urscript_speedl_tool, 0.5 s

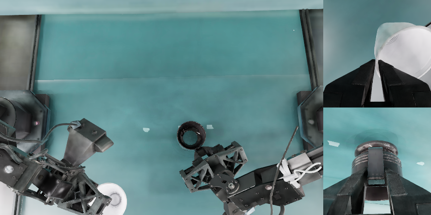R 85 727 70, -23 86 45, -88 1 -47, 15. L -161 617 -21, 24 96 -14, 83 -28 -48, 2. Camera 811, -2 97 26, 100 2 0

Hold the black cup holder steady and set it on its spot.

speedl(in_tool([0.065, 0.067, -0.039, -0.35, 0.01, -0.62]), a=5) # right
rq_move(255) # right
speedl(in_tool([0.000, 0.000, 0.000, 0.00, 0.00, 0.00]), a=5) # left
rq_move(249) # left
